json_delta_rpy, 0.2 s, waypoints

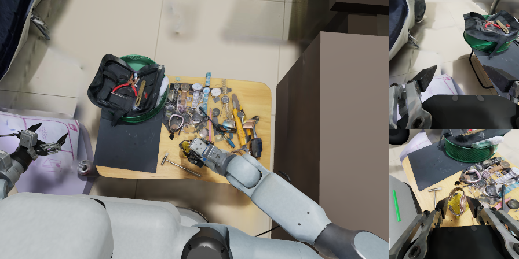R 272 -145 68, 29 57 -77, 89 -46 -1, 46. L 292 330 108, 76 -22 -61, -27 -96 1, 101. Camera 136 -178 1120, 19 2 -98, 9 -100 0

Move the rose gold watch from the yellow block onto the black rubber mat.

{"right": {"position": {"x": 1.2, "y": 0.8, "z": 2.1}, "rotation": {"roll": 0.2, "pitch": -0.8, "yaw": 0.0}, "grip": 0.32}}
